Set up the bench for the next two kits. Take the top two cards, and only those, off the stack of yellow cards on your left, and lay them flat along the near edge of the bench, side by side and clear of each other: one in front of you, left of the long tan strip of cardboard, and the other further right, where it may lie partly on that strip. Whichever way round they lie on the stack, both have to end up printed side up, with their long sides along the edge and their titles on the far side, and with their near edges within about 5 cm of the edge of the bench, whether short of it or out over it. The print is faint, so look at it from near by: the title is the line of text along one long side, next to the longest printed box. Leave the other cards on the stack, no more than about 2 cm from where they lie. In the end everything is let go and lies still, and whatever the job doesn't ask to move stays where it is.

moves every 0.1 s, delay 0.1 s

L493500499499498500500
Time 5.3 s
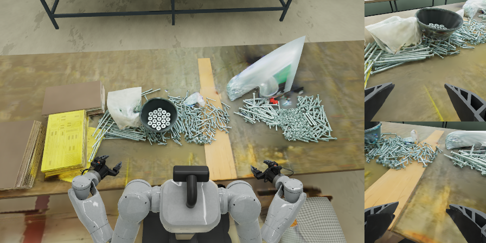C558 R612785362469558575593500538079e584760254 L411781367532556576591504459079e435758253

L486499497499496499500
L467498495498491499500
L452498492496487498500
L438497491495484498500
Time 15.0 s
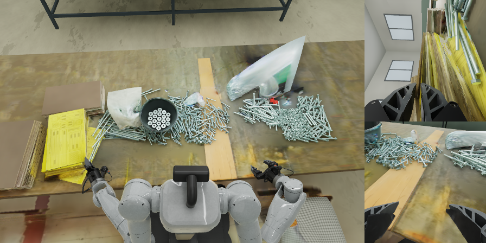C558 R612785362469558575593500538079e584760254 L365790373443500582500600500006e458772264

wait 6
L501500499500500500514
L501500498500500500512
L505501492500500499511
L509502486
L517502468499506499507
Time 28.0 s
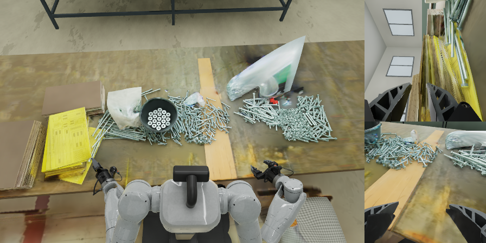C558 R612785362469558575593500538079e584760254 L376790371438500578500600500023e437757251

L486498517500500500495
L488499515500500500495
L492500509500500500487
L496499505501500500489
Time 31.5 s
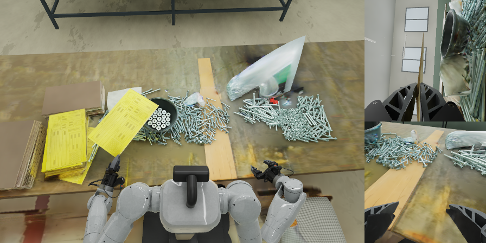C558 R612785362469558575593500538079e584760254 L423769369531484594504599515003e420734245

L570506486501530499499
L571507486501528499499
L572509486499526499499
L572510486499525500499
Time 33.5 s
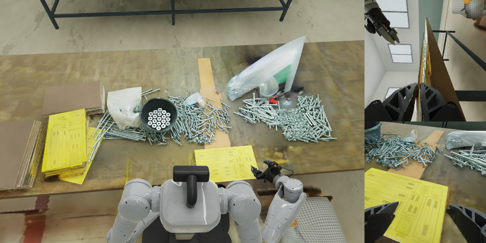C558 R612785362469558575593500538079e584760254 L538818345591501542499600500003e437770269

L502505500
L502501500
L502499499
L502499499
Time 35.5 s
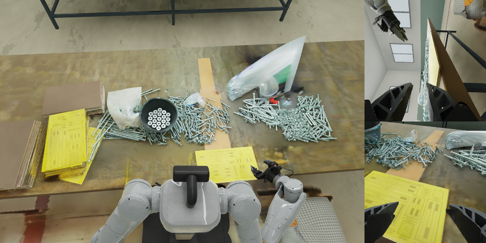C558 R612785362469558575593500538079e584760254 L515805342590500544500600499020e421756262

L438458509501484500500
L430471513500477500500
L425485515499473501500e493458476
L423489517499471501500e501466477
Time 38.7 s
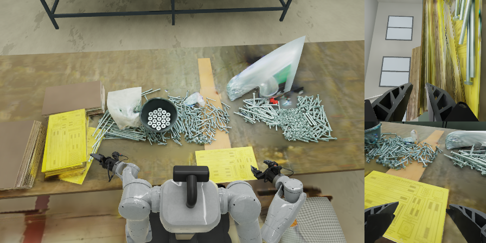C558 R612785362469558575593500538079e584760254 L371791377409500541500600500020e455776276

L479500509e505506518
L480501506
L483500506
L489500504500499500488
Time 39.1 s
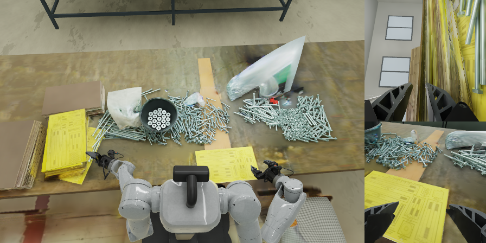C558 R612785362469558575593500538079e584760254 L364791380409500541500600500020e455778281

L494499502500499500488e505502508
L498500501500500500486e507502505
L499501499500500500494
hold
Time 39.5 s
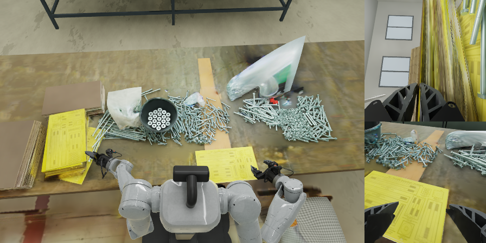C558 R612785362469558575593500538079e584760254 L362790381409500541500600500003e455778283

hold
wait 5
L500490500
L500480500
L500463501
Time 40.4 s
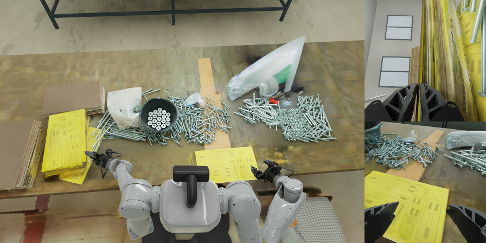C558 R612785362469558575593500538079e584760254 L362789380409500541500600499003e455778283

L501453502e496499497
L501456502e501500501
L500467500
L500483500
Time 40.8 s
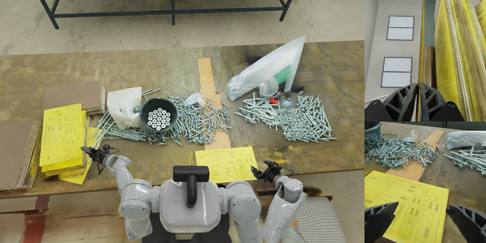C558 R612785362469558575593500538079e584760254 L362774381409500541500600499003e454778281

L500492501
hold
hold
L506500497501503500499
L512500493501506501499
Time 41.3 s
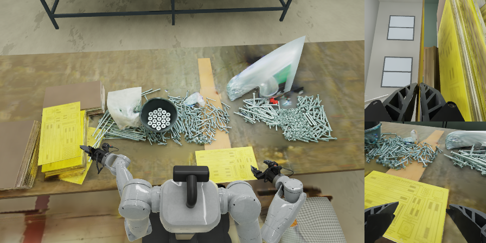C558 R612785362469558575593500538079e584760254 L363771381409499542499600500003e454777279

L526503484501515503499
L538505477502522504499
L547509466502526504499
L553509464503530504499
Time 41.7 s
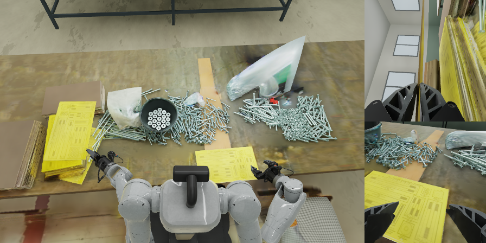C558 R612785362469558575593500538079e584760254 L378771374426492567495600507003e458767260

L554511462502531504499
L552513463502531503499
L550515465501532502499
L549516466501532502499
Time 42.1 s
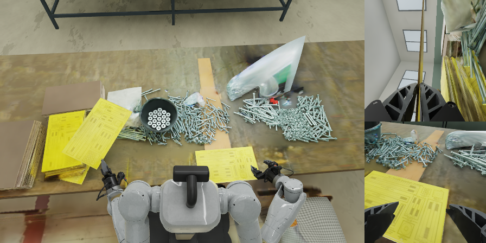C558 R612785362469558575593500538079e584760254 L398773362460484590494599515003e459751240

L547517468500532501499
L545519470499532500499
L544520471498532500499
L543523472498532500499
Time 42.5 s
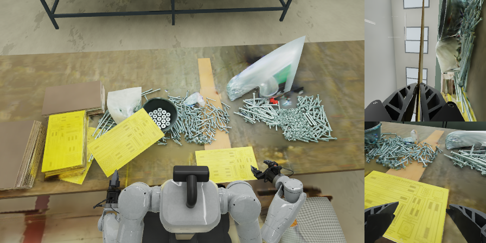C558 R612785362469558575593500538079e584760254 L421779348512482598501598518003e444739236

L541532473495532500499
L540540474493531501499
L528551483492521503499
L516559491491511504499
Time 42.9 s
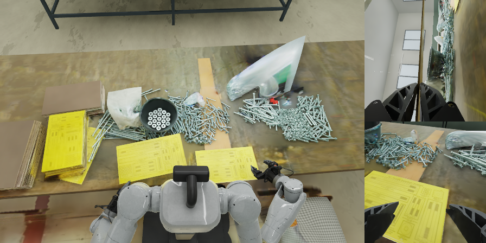C558 R612785362469558575593500538079e584760254 L435792339548489587505599510003e430738240

L508555496493505503499
L504548498495503502499
L502538501497501501499
L501530501
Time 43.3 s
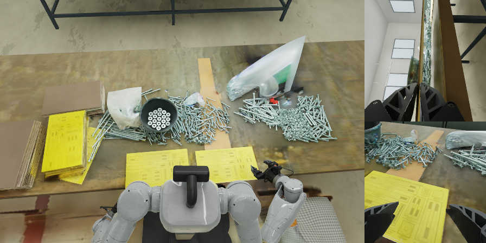C558 R612785362469558575593500538079e584760254 L439813336555499584501600501003e427746247

L500519501
L500513501500500501499
L500506501e495501505
L500502501e495499503
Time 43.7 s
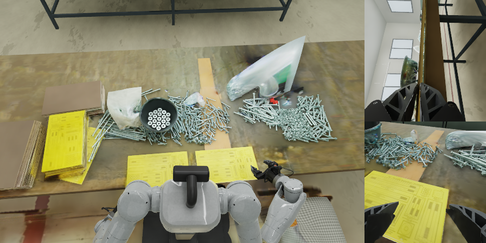C558 R612785362469558575593500538079e584760254 L439820336555500584500600500003e427751252

hold
hold
hold
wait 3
L500500500500500500518
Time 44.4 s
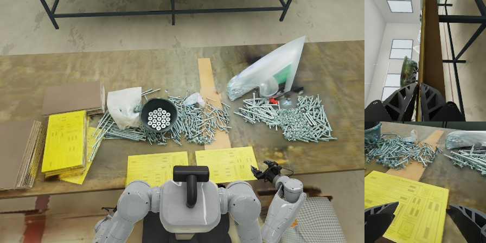C558 R612785362469558575593500538079e584760254 L439820337555500583500600500003e425751252

L500500499500500500518
L498500497500500500514
L496500494
L490500484
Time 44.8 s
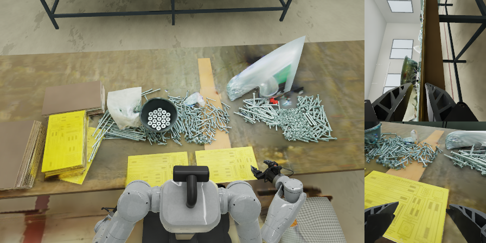C558 R612785362469558575593500538079e584760254 L438820336555499584500600501020e425751252

L486501476
L485503474498500500506
L486502477498500500506
L490502483499500500514e491495503
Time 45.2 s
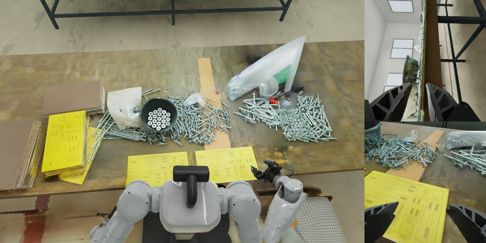C558 R612785362469558575593500538079e584760254 L433820328555499584500600501023e423749252

L494502488500500500511e492496504
L499502493499501500506
L500501498
hold
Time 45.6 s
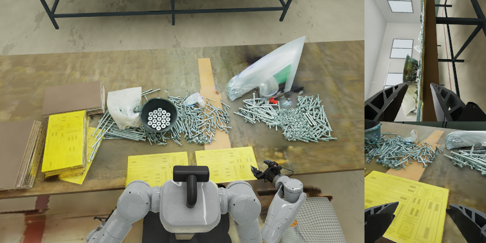C558 R612785362469558575593500538079e584760254 L430820324555500584500600500035e421748253

hold
hold
hold
hold
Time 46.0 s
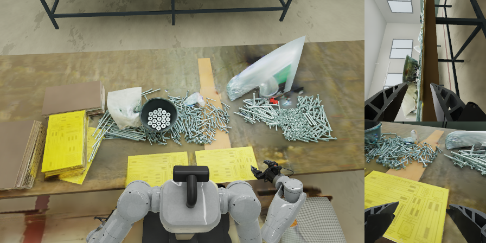C558 R612785362469558575593500538079e584760254 L431820324555500583500600500035e421748253

hold
hold
hold
hold
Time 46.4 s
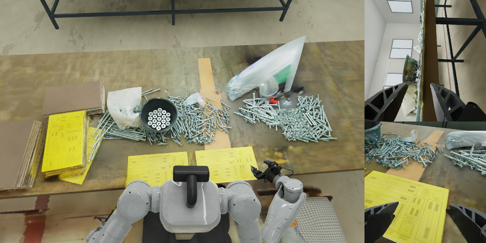C558 R612785362469558575593500538079e584760254 L431820324555500584500600500035e421748253

hold
hold
hold
hold
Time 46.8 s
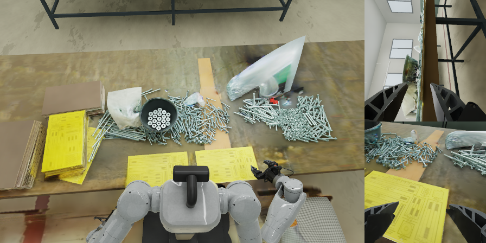C558 R612785362469558575593500538079e584760254 L430820324555500584500600500035e421748253

done
